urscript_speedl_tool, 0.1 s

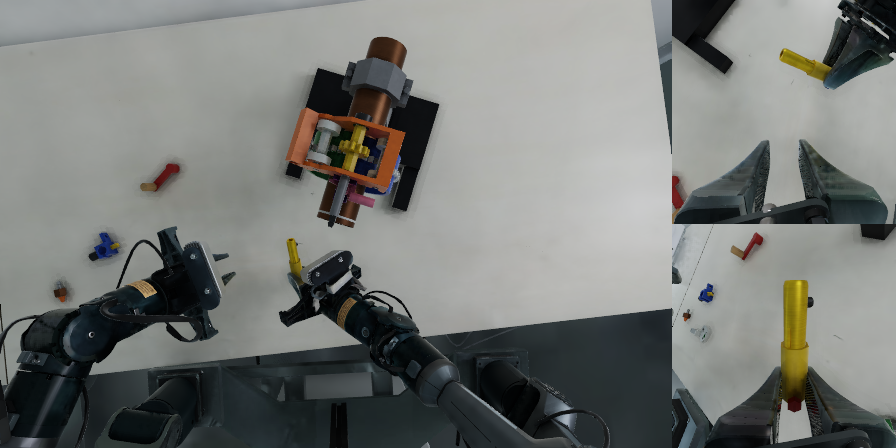R -75 625 -81, -68 67 32, 73 55 41, 20. L -187 546 -57, 39 89 23, 35 8 -93, 28. Camera 696, -1 100 2, 100 1 0

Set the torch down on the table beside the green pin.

speedl(in_tool([0.000, 0.000, 0.000, 0.00, 0.00, 0.00]), a=5) # right
rq_move(255) # right
speedl(in_tool([-0.039, -0.047, -0.059, 0.29, -0.24, 0.56]), a=5) # left
rq_move(184) # left
